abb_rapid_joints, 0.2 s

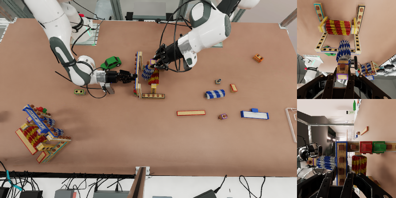R joints 20 33 5 -125 111 101 -72, 444 -57 175, 0 100 0, 0 0 -100, 32. L joints -25 3 -13 -123 -61 139 -88, 437 42 319, -2 -70 -71, 100 1 -4, 32. Camera 839 24 935, -32 0 -95, -1 100 0
T_ROB_R: MoveAbsJ [20.1,33.3,4.7,-125.2,111.1,100.5,-71.8], vmax, fine, tool0;
T_ROB_R: g_MoveTo 31.8;
T_ROB_L: MoveAbsJ [-25.4,2.6,-13.5,-122.8,-60.6,139.4,-88.2], vmax, fine, tool0;
T_ROB_L: g_MoveTo 31.8;

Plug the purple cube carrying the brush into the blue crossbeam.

T_ROB_R: g_MoveTo 0.4;
T_ROB_L: MoveAbsJ [-26.1,6.7,-14.3,-122.3,-63.4,143.7,-83.5], vmax, fine, tool0;
T_ROB_L: g_MoveTo 0.3;
